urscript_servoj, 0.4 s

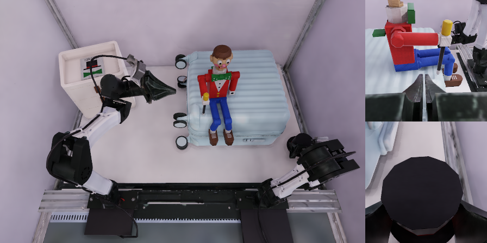R joints -71 100 15 59 -69 -27, 233 -506 58, 99 1 -15, 1 -100 2, 71. L joints -17 87 59 55 71 -27, 303 43 361, 1 -99 16, -100 -1 1, 0. Camera -198 -24 971, 52 4 -85, 1 -100 -4
servoj([-1.2384, 1.7487, 0.2606, 1.0223, -1.2049, -0.4695]) # right
rq_move(44) # right
servoj([-0.2903, 1.5259, 1.0298, 0.9658, 1.2315, -0.4679]) # left
rq_move(255) # left

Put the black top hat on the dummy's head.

servoj([-1.3921, 1.1682, 0.3265, 0.5685, -1.3734, -0.2965]) # right
rq_move(165) # right
